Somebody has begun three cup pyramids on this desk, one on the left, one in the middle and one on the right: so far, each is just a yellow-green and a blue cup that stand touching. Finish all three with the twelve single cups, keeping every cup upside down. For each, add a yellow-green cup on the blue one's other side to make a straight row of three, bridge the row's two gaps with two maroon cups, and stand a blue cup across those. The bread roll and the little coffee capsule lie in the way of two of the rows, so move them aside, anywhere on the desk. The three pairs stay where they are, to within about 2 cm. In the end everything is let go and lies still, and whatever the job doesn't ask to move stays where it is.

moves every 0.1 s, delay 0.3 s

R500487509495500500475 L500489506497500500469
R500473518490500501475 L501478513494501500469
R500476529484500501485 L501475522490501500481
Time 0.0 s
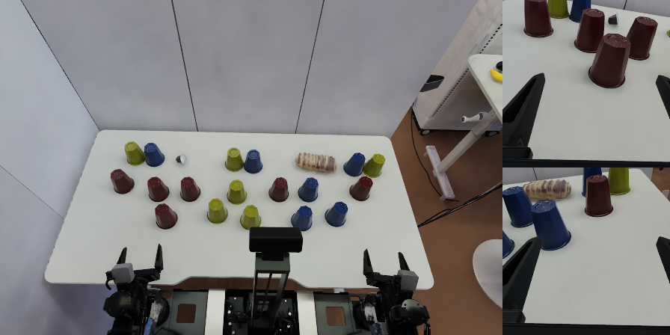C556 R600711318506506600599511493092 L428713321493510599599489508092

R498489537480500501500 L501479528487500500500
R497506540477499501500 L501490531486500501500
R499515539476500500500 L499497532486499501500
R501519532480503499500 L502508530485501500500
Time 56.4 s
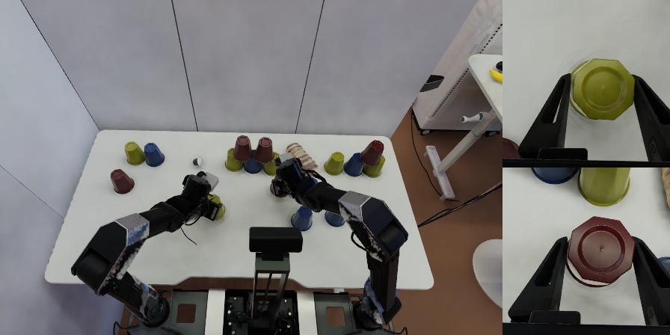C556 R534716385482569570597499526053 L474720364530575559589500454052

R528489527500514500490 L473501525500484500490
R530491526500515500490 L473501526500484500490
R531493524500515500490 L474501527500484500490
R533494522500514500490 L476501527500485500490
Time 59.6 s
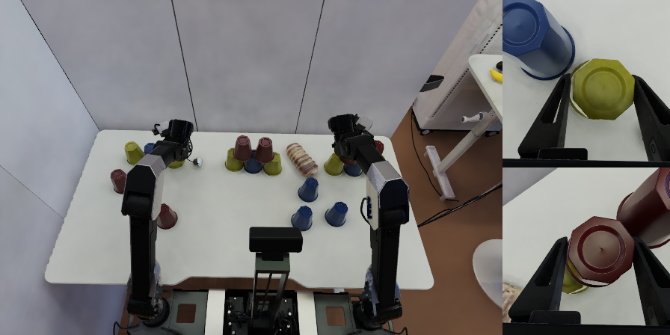C556 R596707408546568557578500438053 L433726416466575557586500551052

hold
hold
hold
hold
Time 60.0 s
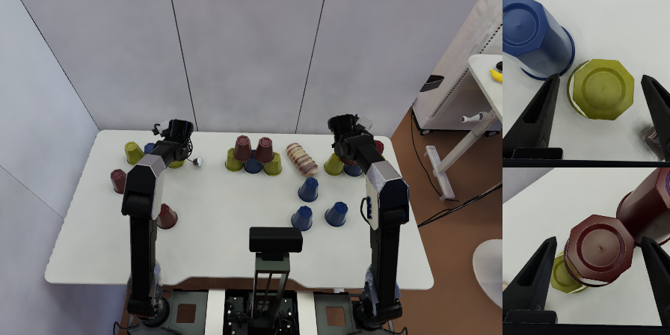C556 R596707408546568557578499438071 L433726416466575557586500551072

R499485498500499500500 L499487499
R498469496500498500500 L499473499
R494469485502494500500 L489470495502501500500
R490478475502490500500 L480474489503502500500
R489494464500488500500 L471485483503502501500
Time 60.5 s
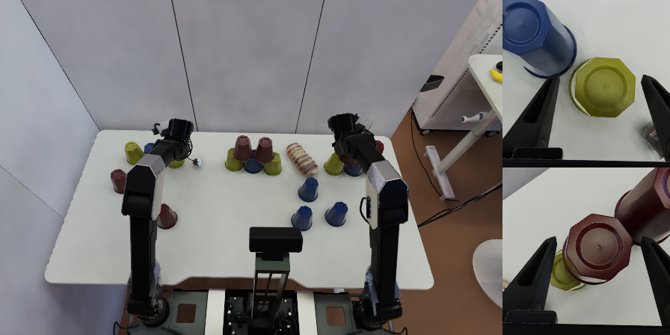C556 R596703407546569556579498438071 L433723415466576555586502551072

R488495463503488501500 L470494481
R489501462502488501500 L471501479501502501500
R489503463502488501500 L471501480501503501500
R489505464502489501500 L470499480501502500500
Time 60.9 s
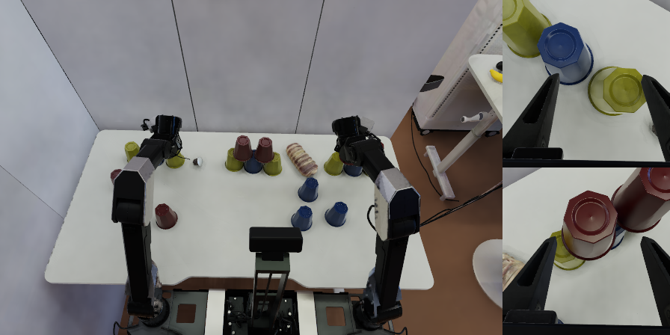C556 R592702398537569562587498450071 L425716411467573560588500548072

R489507464502489501500 L470498480502501500500
R489508465502488501500 L471499480502501501500
R489509465502488500500 L471500479502502501500
R490509465502489500500 L471500480501502501500
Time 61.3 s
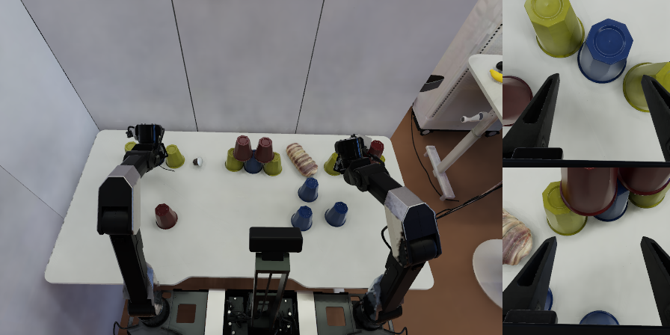C556 R588706385526570567593499464071 L414716404470572563590500544072

R489510465502488501500 L470499479501502501500
R489509468502489501500 L473499481
R491508472501491500500 L475500483502501500500
R492505478501492500500 L481501487
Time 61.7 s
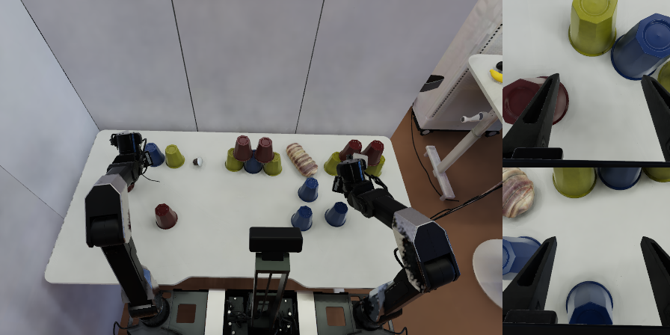C556 R584713371514569571598499481071 L403716396472570565592500539072

R493504482501493501500 L484502488501500501500
R493504486502494501500 L488501491
R494504488502495500500 L490501492501501500500
R495503490501496500500 L492501494
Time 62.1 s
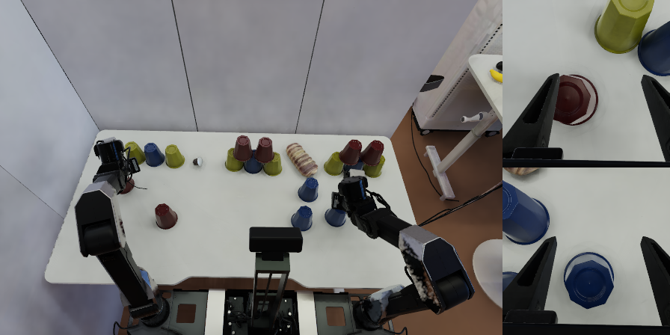C556 R581716364507569572600499491071 L396717392472569567592500538072

R496503491500496501500 L492501494
R496502493501497501500 L494500495501501501500
R497502493501497500500 L494500495
R497502494 L495500495
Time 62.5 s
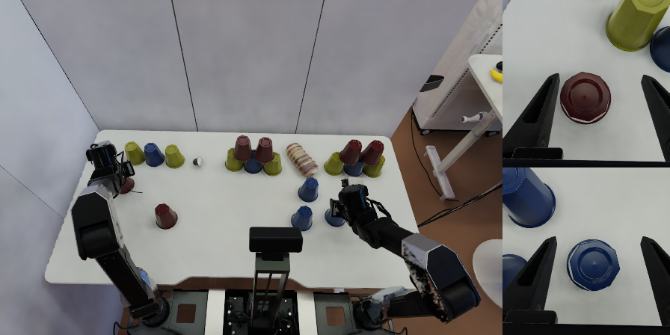C556 R579717361503569573600500496071 L393717390473569567593500537072

R500501497 L497501496
R502500499500501500500 L499501498
R502500500
hold
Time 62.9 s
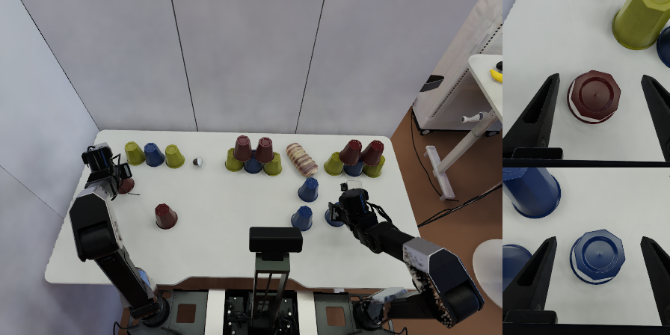C556 R579718359501568573600500498071 L391718389473568568593500537072

hold
hold
hold
hold
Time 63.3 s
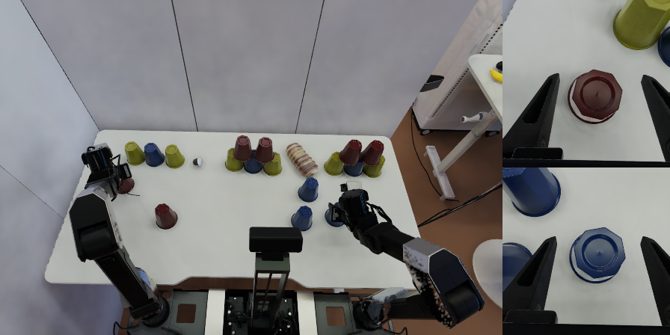C556 R579718358502569573600500498071 L391718389473568568593500536072

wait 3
R500507500 L500507499
R500513500 L500513499
R501515498 L500514498
R501515499 L499513499
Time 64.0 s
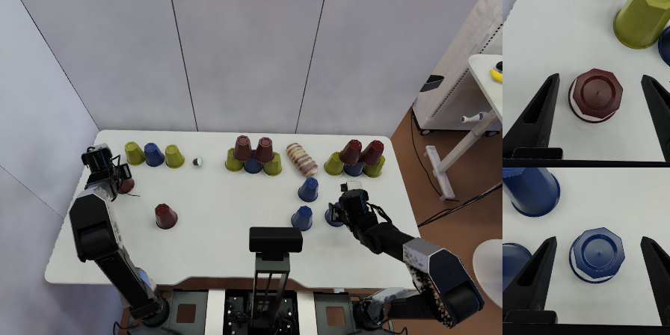C556 R579719359501568574600500498071 L391719389473567569593500536072

R500512500 L499512499
R500512499 L499512499
R500510499 L499511499
R500510499 L499511499498500499500
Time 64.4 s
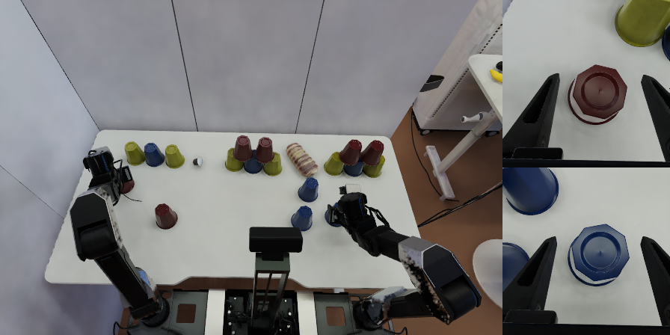C556 R579723359502568574600500498072 L391722388473567569593500536072

R500509500 L500510499
R500505499 L500505500
L501502500
hold
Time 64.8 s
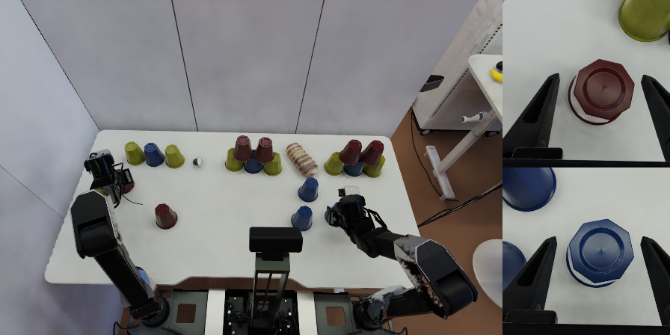C556 R579726359502568573600500498072 L391725388473568568593500536072

hold
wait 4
R500500500500500500468 L500501500500499500468
R500500500500500500468 L500500500500499500468
R500500500500500500481 L500500500500500500480
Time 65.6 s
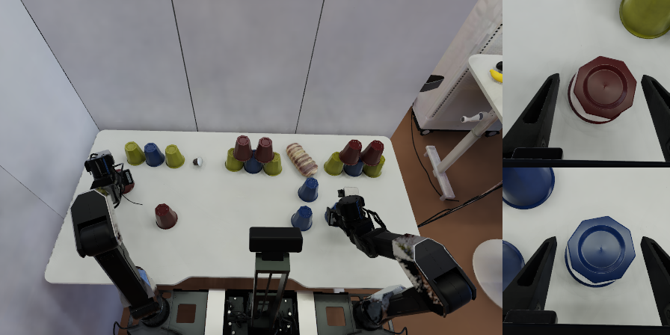C556 R579726359502568573600500498072 L391725388473568568593500536072

R500500500500500500488 L500500500501500500489
R500500500500500500488 L500500500500500500489
R500500500500500500488 L500500500500500500489
hold
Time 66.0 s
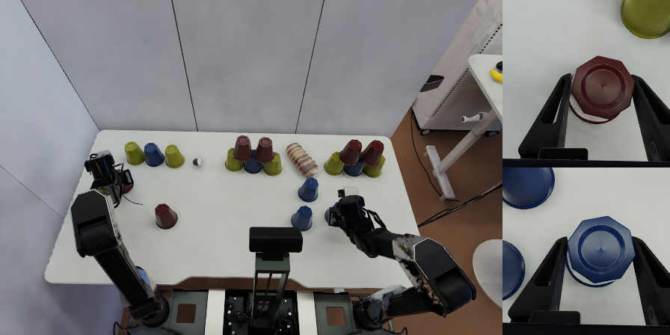C556 R579726359502568573600500498053 L391725388473568568593500537052

hold
R502485502 L500490501
R504471503 L500480501
R513458515 L503472506
R522453526503500501490 L504464513
R531455533503503501490 L508462520503501501490
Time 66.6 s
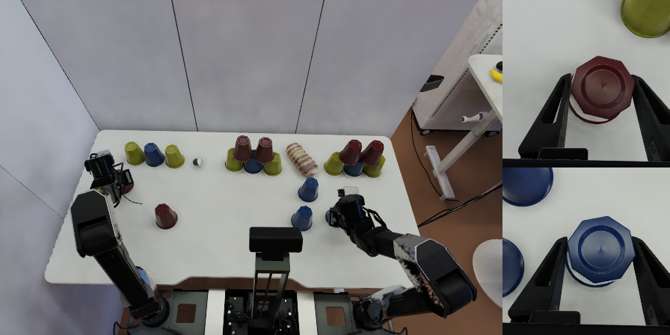C556 R580724358503571571600498498053 L391725387474570566593500537052

R534458535502505501490 L510463523
R530465532501504500490 L510468523
R525472529500503500490 L509475521
R521476527 L509481518500501500490
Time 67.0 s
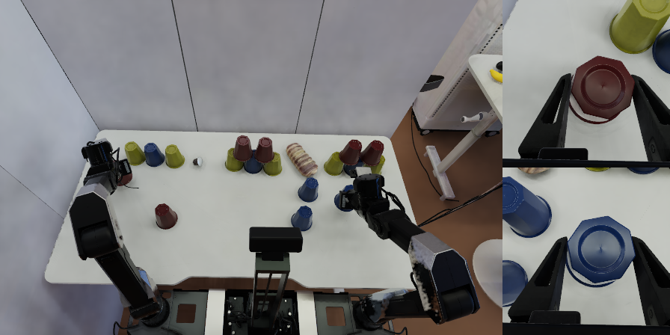C556 R587706368500569573600500499053 L393711393473569567593500537052

R519477528 L508486517
R518477529 L507489517
R516478528 L507493516
R515479530500502500490 L509496517501501500490
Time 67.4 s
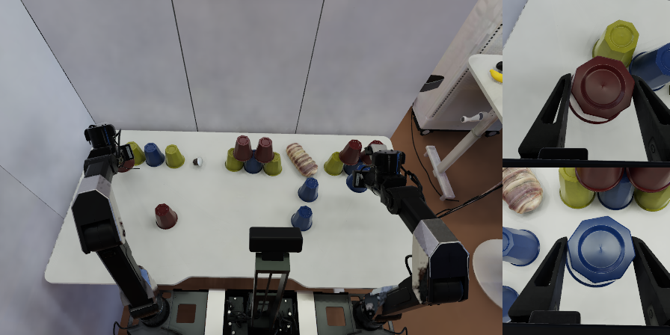C556 R595694379502568573600500498053 L396703400474569568593500536052

R514481533 L510497519
R510489526 L508498515
R509497527 L508498516500501500490
R509501530 L509497519
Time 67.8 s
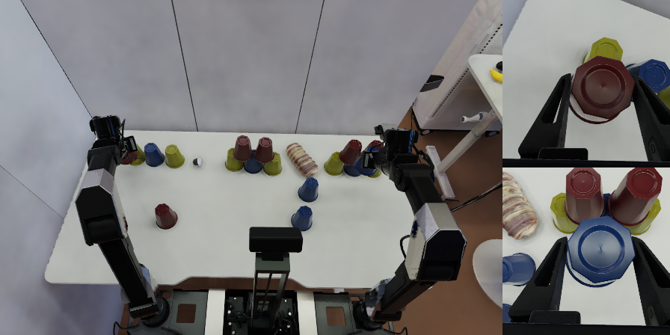C556 R599685388503568574600500496053 L399702406474568568593500535052

R508501535 L510499522501501501490
R507506532 L510501520
R505508526 L508501515
R504513519 L506504510
